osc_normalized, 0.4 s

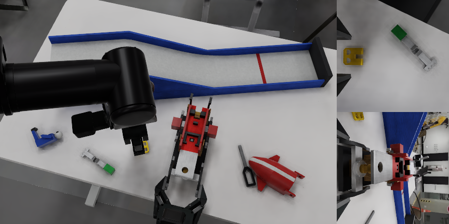R 361 42 37, 96 9 -26, 10 -100 0, 80. L 422 185 58, 0 0 -100, 85 52 0, 52. Camera 151 7 853, 42 15 -90, 33 -94 0

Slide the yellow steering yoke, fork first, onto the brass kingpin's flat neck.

[-0.001, -0.003, -0.001, 0.000, 0.000, 0.000, 0.26, 0.003, -0.001, -0.047, 0.000, -0.002, 0.003, 0.00]
